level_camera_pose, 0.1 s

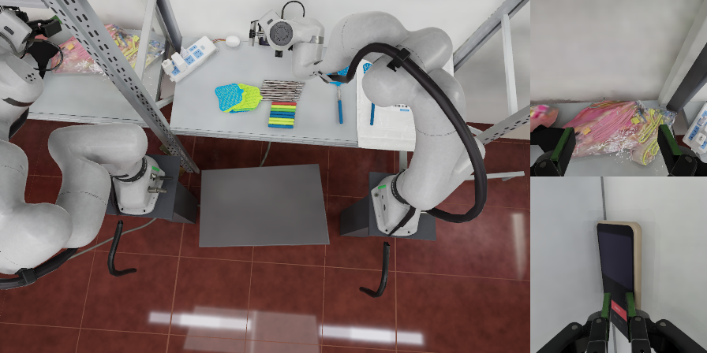R 72 1184 832, 4 84 54, 8 -54 84, 20. L -628 870 678, 7 55 84, 100 -1 -8, 91. Camera 1257, 1 97 23, 100 -1 0
R518796458504584554508446584020 L343718420507555584600499492091

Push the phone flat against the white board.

R517797460504585552507448585020
